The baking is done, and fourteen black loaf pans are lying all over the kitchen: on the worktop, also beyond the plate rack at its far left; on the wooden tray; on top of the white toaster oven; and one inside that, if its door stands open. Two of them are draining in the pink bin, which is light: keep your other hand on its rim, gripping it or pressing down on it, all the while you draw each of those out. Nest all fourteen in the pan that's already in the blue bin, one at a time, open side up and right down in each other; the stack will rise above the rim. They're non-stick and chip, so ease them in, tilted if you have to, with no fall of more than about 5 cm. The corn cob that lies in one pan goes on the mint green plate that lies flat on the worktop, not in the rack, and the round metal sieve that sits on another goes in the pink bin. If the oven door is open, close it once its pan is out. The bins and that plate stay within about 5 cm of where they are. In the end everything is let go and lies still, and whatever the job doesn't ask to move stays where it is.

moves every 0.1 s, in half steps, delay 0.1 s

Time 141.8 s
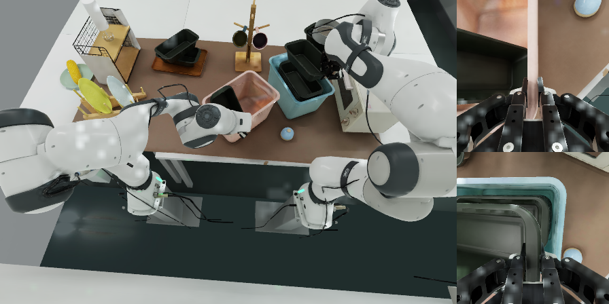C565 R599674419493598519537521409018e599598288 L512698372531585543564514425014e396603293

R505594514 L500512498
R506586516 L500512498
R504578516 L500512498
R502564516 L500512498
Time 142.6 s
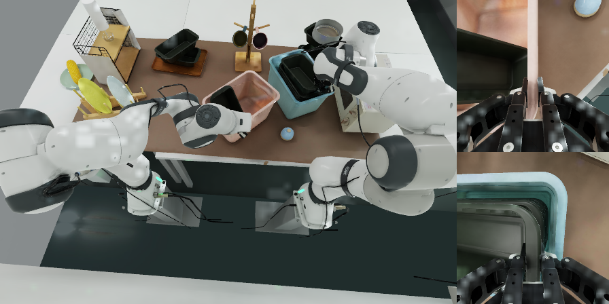C565 R600693419495598519536520409018e598597292 L512698372531585543564514425014e396603293

R497528514 L500512498
R497524514502500500514 L500512498
R495522515502500500514 L500512498
R495520515502500500514 L500512498
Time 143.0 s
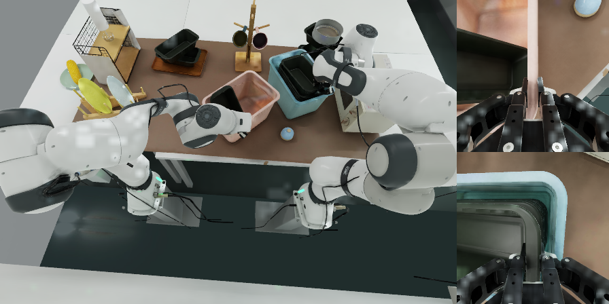C565 R600695419495598519536520409022e598597293 L512698372531585543564514425014e396603293

R495520515500500500506 L500512498
R493496509 L500512498
R493472507 L500512498
R478452504500498504500 L500512498
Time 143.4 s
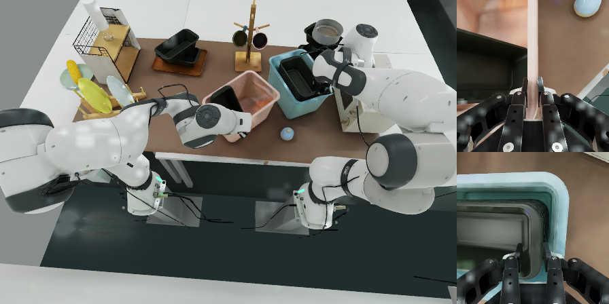C565 R600694420495598520536521409032e598597292 L512698372531585543564514425014e396603293

R466436499500496504500 L500512498
R441442494501492508500 L500512498
R421452490503490510500 L500512498
R404470489501486512500 L500512498
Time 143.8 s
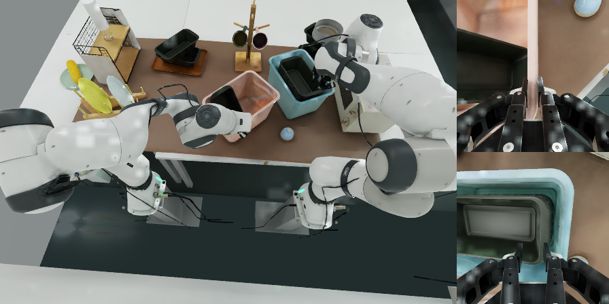C565 R595686420493597521537523410032e598598290 L512698372531585543564514425014e396603293

R400482488501486514500 L500512498
R398490488501484514500 L500512498
R401492490501484514500 L500512498
R401492490501484514505 L500512498
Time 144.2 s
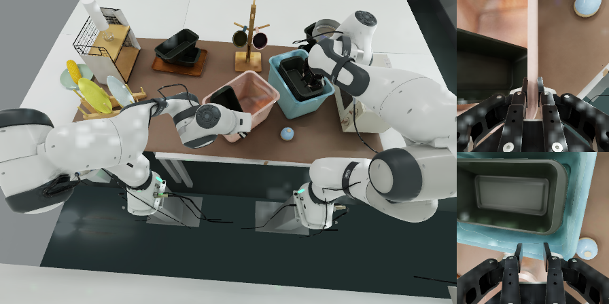C565 R582682419485596523541527413032e599599287 L512698372531585543564514425014e396603293

R401490492501484514505 L500512498
R401490494503484514506 L500512498
R401490496503484514500 L500512498
R401490498503484514500 L500512498
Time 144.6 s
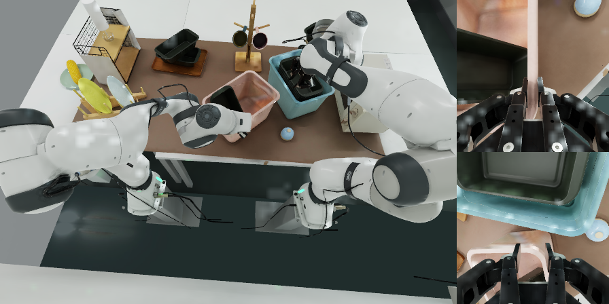C565 R566679417476595522544531416038e601599286 L512698372531585543564514425014e396603293

R401490498504482516500 L500512498
R401492500504482516500 L500512498
R400494504504482516500 L500512498
R400496506503482514500 L500512498
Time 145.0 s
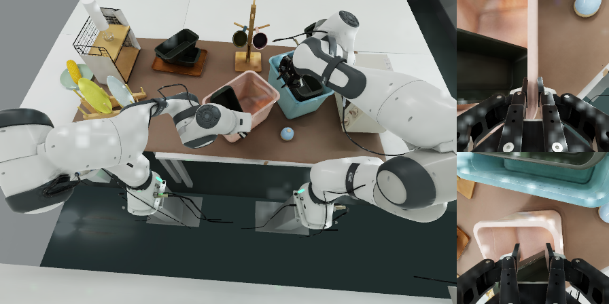C565 R554677414468592521547535419038e602599286 L512698372531585543564514425014e396603293

R398498508503482514500 L500512498
R394500508501482514500 L500512498
R395502510501482514500 L500512498
R393504511499482514506 L500512498
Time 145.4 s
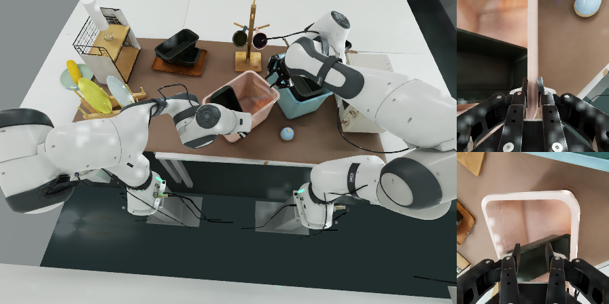C565 R540674413461590521550540423038e603598288 L512698372531585543564514425014e396603293

R393504513499482514506 L500512498
R393504511499482514506 L500512498
R391504511501482514500 L500512498
R391506511502482516500 L500512498
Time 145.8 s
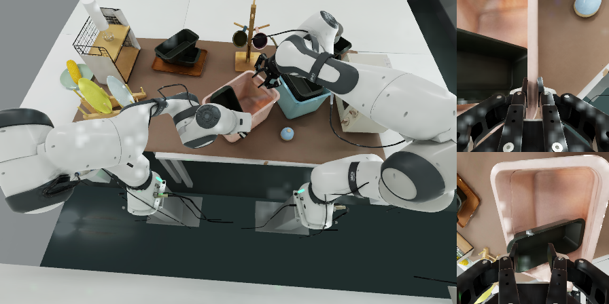C565 R526672412453586518552543426044e603597293 L512698372531585543564514425014e396603293

R391508511500484516500 L500512498
R390514509499484514500 L500512498
R391520511499484514500 L500512498
R417520512499486510500 L500512498
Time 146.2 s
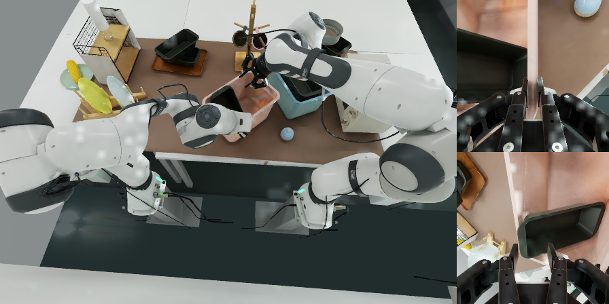C565 R512671410445583514553547430044e602596298 L512698372531585543564514425014e396603293

R427534513499488508500 L500512498
R435540514501490508500 L500512498
R437544514501490508500 L500512498
R449538513500492504500 L500512498
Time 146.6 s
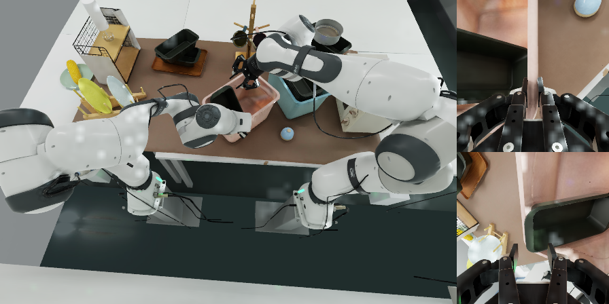C565 R504673410441580511554549432044e600595304 L512698372531585543564514425014e396603293

R457540512500494502500 L500512498
R463538514 L500512498
R465538511 L500512498
R467538511 L500512498
